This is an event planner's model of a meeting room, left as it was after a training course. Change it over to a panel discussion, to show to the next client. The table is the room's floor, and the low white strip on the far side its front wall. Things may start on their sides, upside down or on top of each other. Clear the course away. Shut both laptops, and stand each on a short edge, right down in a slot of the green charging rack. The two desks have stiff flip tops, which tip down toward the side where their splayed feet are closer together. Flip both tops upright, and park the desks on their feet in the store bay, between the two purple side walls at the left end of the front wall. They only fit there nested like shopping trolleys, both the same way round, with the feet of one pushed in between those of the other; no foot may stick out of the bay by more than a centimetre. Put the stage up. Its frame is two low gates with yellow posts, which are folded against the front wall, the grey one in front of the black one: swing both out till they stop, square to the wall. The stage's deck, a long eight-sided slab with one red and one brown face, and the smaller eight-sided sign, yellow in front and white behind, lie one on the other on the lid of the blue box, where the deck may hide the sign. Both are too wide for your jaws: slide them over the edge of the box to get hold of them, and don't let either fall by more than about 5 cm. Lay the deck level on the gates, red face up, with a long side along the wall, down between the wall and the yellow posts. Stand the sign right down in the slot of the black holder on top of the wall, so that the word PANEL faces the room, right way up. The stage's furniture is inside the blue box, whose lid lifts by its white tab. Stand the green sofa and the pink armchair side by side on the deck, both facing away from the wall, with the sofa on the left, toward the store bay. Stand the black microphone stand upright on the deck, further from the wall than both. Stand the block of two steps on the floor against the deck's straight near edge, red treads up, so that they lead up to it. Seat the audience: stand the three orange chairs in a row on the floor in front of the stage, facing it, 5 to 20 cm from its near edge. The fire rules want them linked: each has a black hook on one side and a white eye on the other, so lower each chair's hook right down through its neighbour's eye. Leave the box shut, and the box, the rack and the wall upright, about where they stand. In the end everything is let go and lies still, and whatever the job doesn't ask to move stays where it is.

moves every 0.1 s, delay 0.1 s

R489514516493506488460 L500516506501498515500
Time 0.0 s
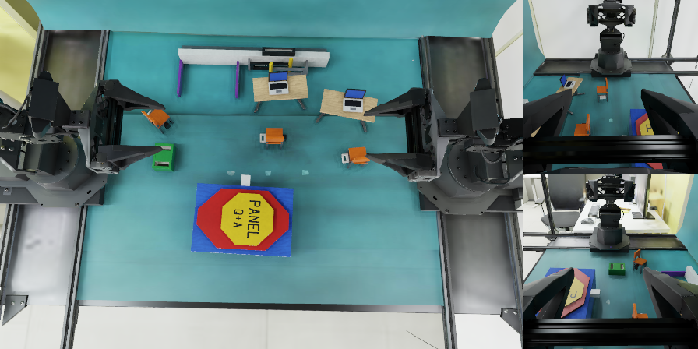C577 R545640294400501501501499600068 L461639297600500499499500400067

R479528532486513476460 L500532512502496531500
R477532544481519470460 L492535515502496539500
R481531546478520470466 L483532514502497541500
R487531543477520471478 L471527509500499542500
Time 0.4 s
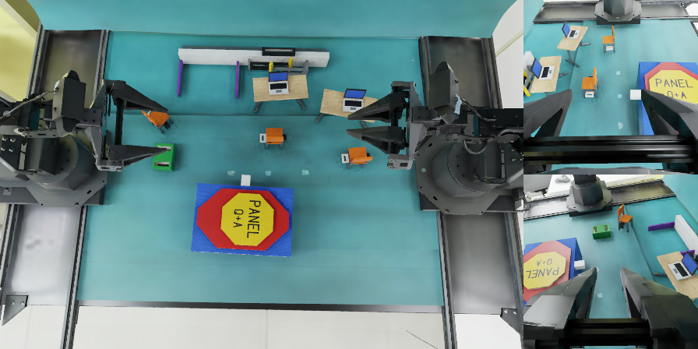C577 R539652305406532514518512597013 L459651300593537503502503400067

R492530541476521473500 L462523505498500542500
R498528539476522475500 L451515501497501541500
R502526537475522475500 L444508498496503541500
R507525534475521476500 L463500497497502526500
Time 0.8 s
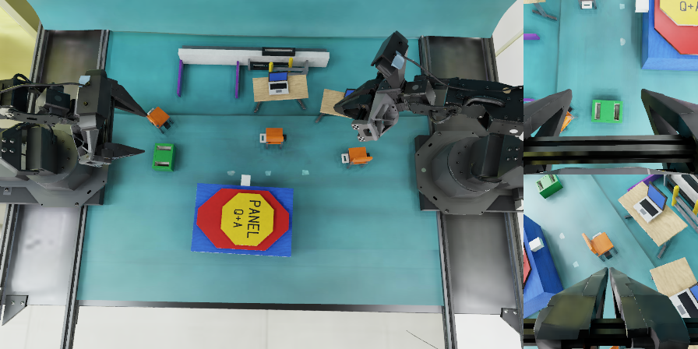C577 R538668320434572520554528579000 L441662302556583501498502400067

R509522532475522477500 L484496499498500511500
R513519528474523478500 L498494500
R515516527473523478500 L501494500
R517513524473522479500 L503493500
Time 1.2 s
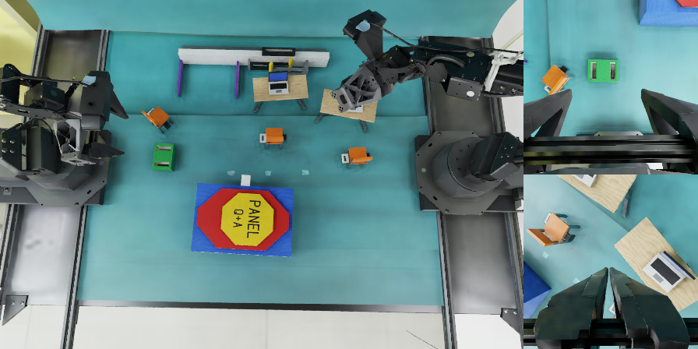C577 R544678330464593507582528549000 L437662301546589499498500400067

R518510522473522480500 L503494501
R520506520472522480500 L502495500
R520503520471522480500 L501497500
R522498519471522481500
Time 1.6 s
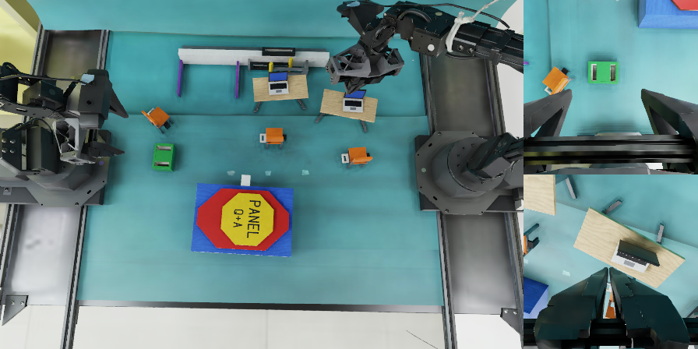C577 R551684336487598482597517520000 L437661301547588499498500400067

R522494519471522481500
R514492513481514489500
R505491507492506497500
R498490503
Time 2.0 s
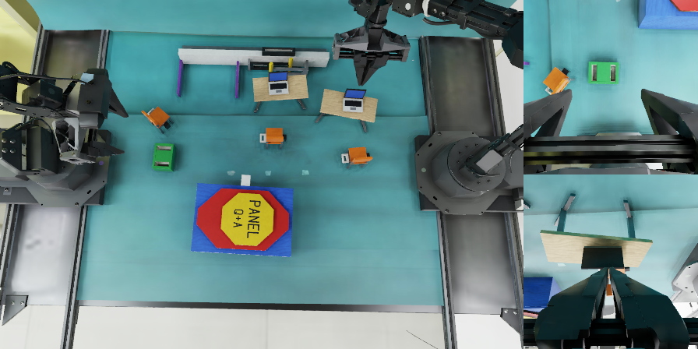C577 R558685341500589454600498495000 L437661302547588499498500400067

R497490502
R498490502
R498491501
R498492501
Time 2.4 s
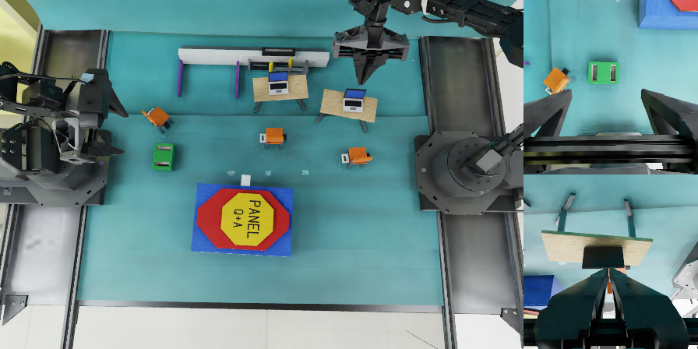C577 R558685341499589454600498495000 L437661302547588499498500400067

R499492501
R499494501
R500497500
hold
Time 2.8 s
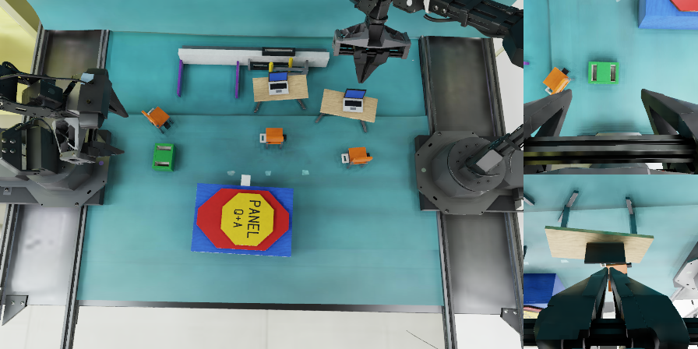C577 R557683341498589455600499495000 L437661301547588499498500400067

hold
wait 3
R499512498
R496523498
R497525493499501500500
